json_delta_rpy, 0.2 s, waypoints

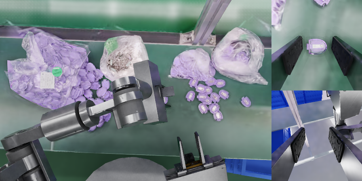R 306 -144 153, 78 26 57, -31 95 -1, 40. L 439 -88 19, 8 -37 -93, -98 -21 0, 46. Camera 263 -8 1041, 19 1 -98, 5 -100 0

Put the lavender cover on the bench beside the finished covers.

{"right": {"position": {"x": 0.4, "y": 1.8, "z": -0.6}, "rotation": {"roll": 0.1, "pitch": 0.3, "yaw": -0.2}}, "left": {"position": {"x": 0.5, "y": 3.4, "z": 18.8}, "rotation": {"roll": -0.2, "pitch": 0.1, "yaw": 0.2}, "grip": 0.50}}
